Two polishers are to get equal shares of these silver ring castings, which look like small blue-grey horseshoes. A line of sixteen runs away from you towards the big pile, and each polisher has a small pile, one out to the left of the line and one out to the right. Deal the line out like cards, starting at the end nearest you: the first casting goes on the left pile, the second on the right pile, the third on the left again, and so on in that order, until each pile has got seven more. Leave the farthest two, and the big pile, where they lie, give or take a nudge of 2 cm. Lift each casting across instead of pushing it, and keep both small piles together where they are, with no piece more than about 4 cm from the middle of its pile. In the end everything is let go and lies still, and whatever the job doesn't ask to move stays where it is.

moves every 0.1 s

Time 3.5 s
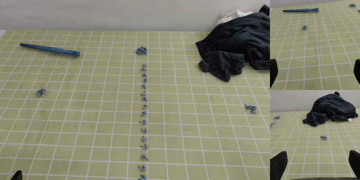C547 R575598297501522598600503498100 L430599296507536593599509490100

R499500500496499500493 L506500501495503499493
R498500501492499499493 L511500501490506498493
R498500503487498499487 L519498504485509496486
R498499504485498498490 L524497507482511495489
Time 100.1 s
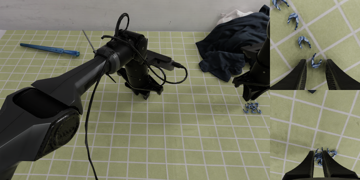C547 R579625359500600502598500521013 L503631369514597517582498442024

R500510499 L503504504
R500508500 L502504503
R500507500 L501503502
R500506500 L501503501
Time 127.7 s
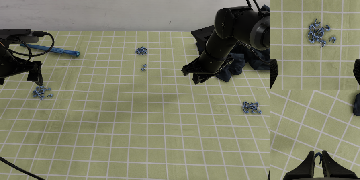C547 R545617370492597524594500533012 L420607360502595531600499496099

R546506477490507496490 L507494487507500499500
R546507476490506496490 L507495488507500499500
R546508476490506496490 L507496488507500499500
R546509476490505496490 L507497487507500499500
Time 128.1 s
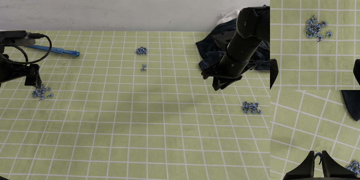C547 R558617363496599516597500525012 L421604355503592538600499496099

R545509475489505496490 L507498486507500500500
R543510476489505496490 L507499487506500500500
R538510478490505497490 L507500489506500499500
R532509481492504498490 L507501492505500499500
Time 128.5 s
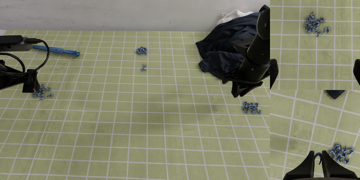C547 R570619357499600508598500519012 L422603350503590544600499496099

R527509483493503498490 L507502493504500499500
R522509485494502498490 L506503495504500499500
R519509486494501498490 L506504496503500500500
R516508488494501499490 L505504497
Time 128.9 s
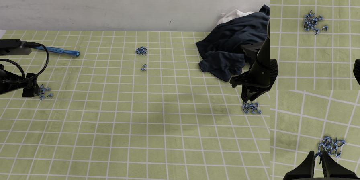C547 R576620354500600504599499516012 L423603348503588546600499496099

R514507489495501499490 L505504498502500499500
R513508489495501499490 L504504498
R512509489495501499490 L504504499502500500500
R512510489495501499490 L504504499
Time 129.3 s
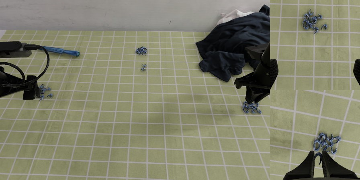C547 R578621353500600502599500514012 L423604347503588548600499496099

R512510489495501499490 L504504499502500500500
R509509491496500499490 L504504500
R507508492496500499490 L503503501
R505507493496500499490 L503503501
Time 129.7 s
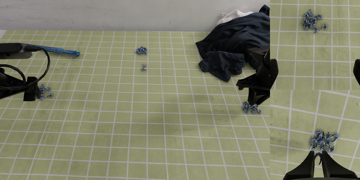C547 R580621352500600501599500514012 L423604347503587548600499496099

R505507493497500499490 L503503501
R505507493497500499490 L503503501
R505507493497500499490 L503502501
R504505495 L502502501
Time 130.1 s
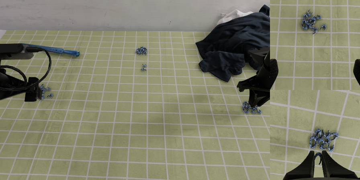C547 R580622351501600500599499514012 L424604347503587549600499496099

R503503497 L501502500
R502503498
R501503498
R500502499
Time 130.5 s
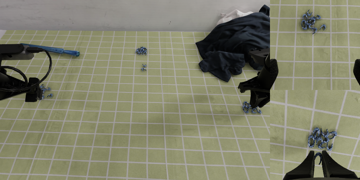C547 R581623351501600499599499514012 L424605347503587549600499496099

hold
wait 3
R500503500
R500507500
R500509500
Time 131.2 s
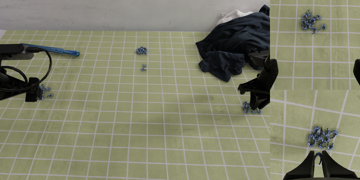C547 R581624350501600498599499514012 L424605347503587549600499496099

R501510500
R501508502
R501506503
R501503503
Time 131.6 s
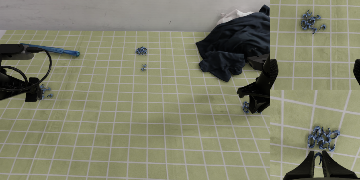C547 R581626349501600497599499514012 L424605347503587549600499496099

R501502503
R500501503501500500514
R500501503501500500513
R500500503501500500509
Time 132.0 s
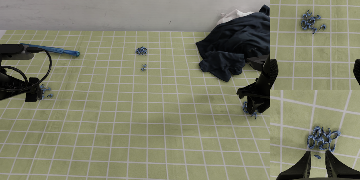C547 R581627349501600496599499514023 L424605347503587549600499496099

R500500503
R500499503
R500499502
R500492502
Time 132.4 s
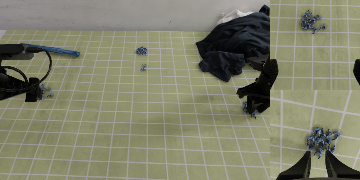C547 R581627350501600497599499514023 L424605347503587549600499496099

R500484502
R500478496504500501519
R500475490507500501519
R500471483513500502529
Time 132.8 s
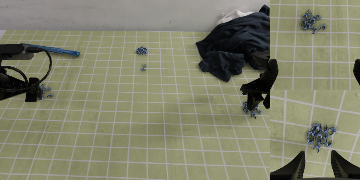C547 R582621348501600502599498514047 L424605347503587549600499496099

R498469480518500504520
R497470477521500505528
R496471476522500505520
R496473475522500504529
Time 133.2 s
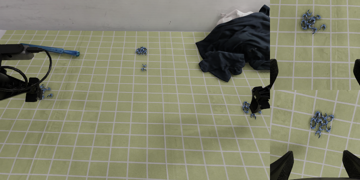C547 R581612340498597524599498515085 L424605347503587549600499496099

R497474474522501504520
R497480479518501504509
R497485485514501504500
R497490489510500503500
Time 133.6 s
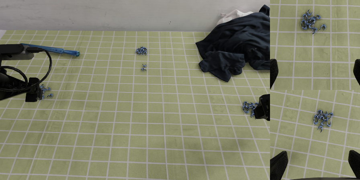C547 R581606333496591541599498514099 L424605347503587549600499496099

R498492491508500502500
R498493493506500502500
R498494493506501502500
R498494493506501502500
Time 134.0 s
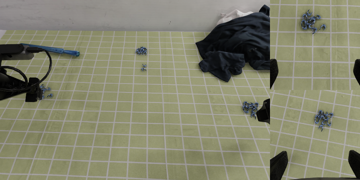C547 R581604330495588547599498515099 L424605347503587549600499496099

R498495492506501502500
R498496495504501502500
R498496498503501502500
R498497499
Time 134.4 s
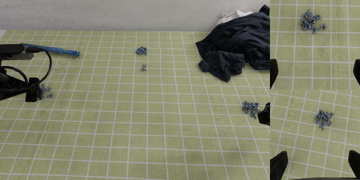C547 R580604328494587550599499514099 L424605347503587549600499496099

R498497500
R498498500
R499498500
R499498500
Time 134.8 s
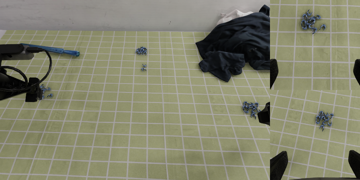C547 R580603328494586551599499514099 L424605347503587549600499496099

hold
hold
hold
hold
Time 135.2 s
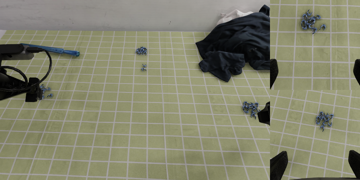C547 R580603328493586551599500514099 L424605347503587549600499496099

hold
hold
hold
hold
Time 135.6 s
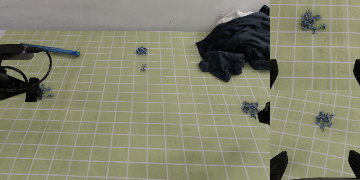C547 R580603328493586551599500514099 L424605347503587549600499496099

hold
hold
hold
hold
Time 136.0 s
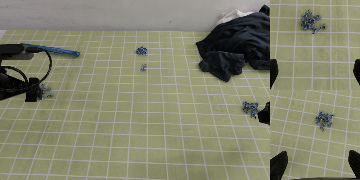C547 R580603328493586551599500514099 L424605347503587549600499496099

done
